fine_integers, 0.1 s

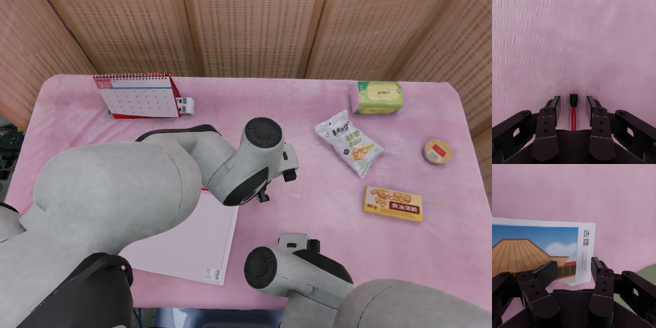R 254 -191 22, -2 -49 -87, -3 -87 49, 45. L 490 -25 32, 0 0 -100, -95 -31 0, 33. Camera 230 -8 850, 37 2 -93, 7 -100 0
25430,-19079,2173,26336,-521,-136,4452,49011,-2468,3192,-25422,18452,-20,3260

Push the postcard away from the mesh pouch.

25445,-19096,2184,26336,-542,-132,4500,48986,-2541,2477,-25475,18438,-23,3278
